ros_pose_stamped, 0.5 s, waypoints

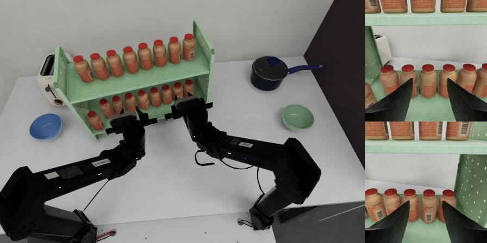R 406 -66 202, 97 21 -12, 21 -98 0, 44. L 367 126 199, 98 16 -12, 16 -99 0, 44. Camera -118 -33 843, 54 -3 -84, -9 -100 -2
right_pose: {position: {x: 0.4063, y: -0.0657, z: 0.2020}, orientation: {x: -0.744, y: -0.079, z: -0.660, w: 0.072}}
right_gripper: {position: 0.0441}
left_pose: {position: {x: 0.3666, y: 0.1263, z: 0.1992}, orientation: {x: -0.746, y: -0.063, z: -0.661, w: 0.054}}
left_gripper: {position: 0.0439}

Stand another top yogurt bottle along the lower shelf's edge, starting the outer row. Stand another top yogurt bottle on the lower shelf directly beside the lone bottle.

right_pose: {position: {x: 0.3932, y: -0.0372, z: 0.3280}, orientation: {x: -0.749, y: -0.091, z: -0.652, w: 0.075}}
right_gripper: {position: 0.0427}
left_pose: {position: {x: 0.3470, y: 0.1763, z: 0.3237}, orientation: {x: -0.750, y: -0.043, z: -0.659, w: 0.047}}
left_gripper: {position: 0.0431}
